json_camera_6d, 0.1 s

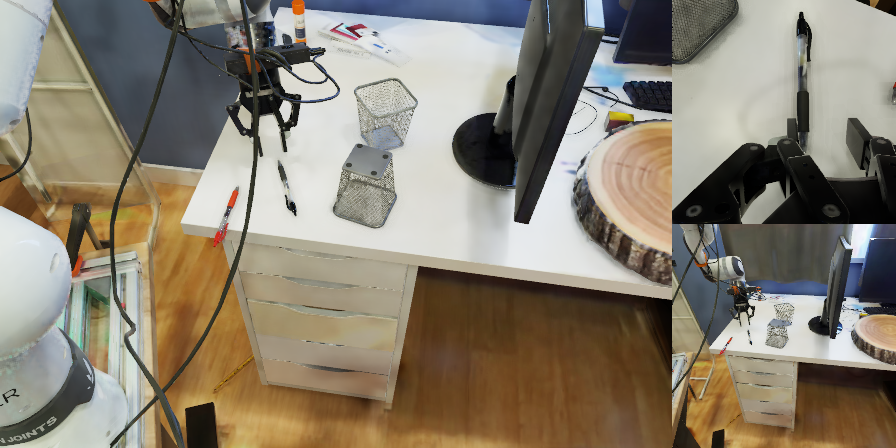R -119 -141 1024, 15 95 29, -96 21 -19, 41. Camera 745, 0 -64 -77
{"arm": {"position": [-0.119, -0.141, 1.024], "rotation": [0.241, 0.251, -0.938, -0.959, 0.209, -0.190], "gripper": 0.041}}

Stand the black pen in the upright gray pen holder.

{"arm": {"position": [-0.107, -0.136, 1.018], "rotation": [0.227, 0.233, -0.946, -0.962, 0.208, -0.180], "gripper": 0.042}}
